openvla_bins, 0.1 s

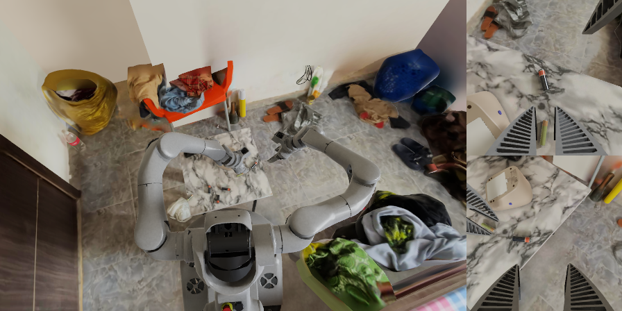R 222 0 1475, -31 25 92, 55 -74 39, 74. L 65 72 1503, 34 23 91, 58 71 -39, 30. Camera 1408, -1 -48 -87

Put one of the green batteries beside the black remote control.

128 128 128 128 128 128 158 125 130 127 127 128 132 71
